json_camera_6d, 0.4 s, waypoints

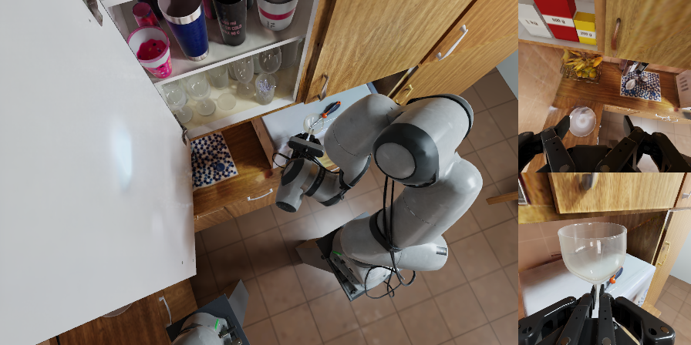R 194 -152 1121, 32 -74 58, 94 33 -10, 10. L -547 268 696, -22 -20 95, 87 -49 10, 89. Camera 1497, 0 -25 -97
{"right": {"position": [0.194, -0.152, 1.121], "rotation": [0.122, -0.580, -0.806, 0.939, 0.330, -0.096], "gripper": 0.010}, "left": {"position": [-0.547, 0.268, 0.696], "rotation": [-0.447, -0.848, -0.284, 0.866, -0.490, 0.101], "gripper": 0.089}}

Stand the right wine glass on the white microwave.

{"right": {"position": [0.324, -0.194, 1.185], "rotation": [0.176, -0.559, -0.810, 0.883, 0.454, -0.121], "gripper": 0.000}, "left": {"position": [-0.547, 0.268, 0.696], "rotation": [-0.447, -0.848, -0.284, 0.866, -0.490, 0.101], "gripper": 0.089}}
